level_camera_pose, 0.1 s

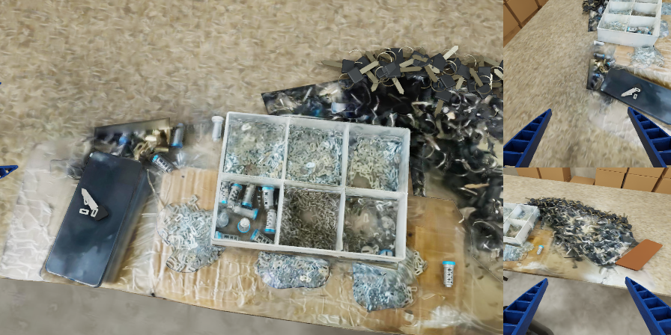R 476 688 -68, -4 59 81, 100 -3 7, 102. L -269 753 253, 74 62 24, 26 7 -96, 102. Camera 875, 5 96 27, 100 -5 0
R619672233496559581600497507102 L433688313574562524526507404102

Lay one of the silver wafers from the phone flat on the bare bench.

L448692312574567509500513401102
